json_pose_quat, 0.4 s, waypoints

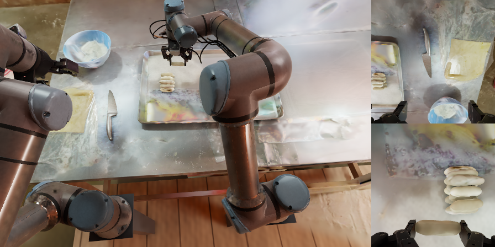R 665 5 102, 0 0 -100, 15 99 0, 66. L 373 371 405, 46 2 -89, 1 100 3, 87. Camera -108 19 927, 47 -3 -88, -8 -100 -1
{"right": {"position": [0.665, 0.005, 0.102], "rotation": [0.001, 0.074, 0.997, -0.002], "gripper": 0.066}, "left": {"position": [0.373, 0.371, 0.405], "rotation": [0.234, 0.010, 0.972, 0.013], "gripper": 0.087}}

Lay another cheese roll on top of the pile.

{"right": {"position": [0.632, 0.066, 0.098], "rotation": [0.001, 0.032, 0.999, -0.002], "gripper": 0.027}}
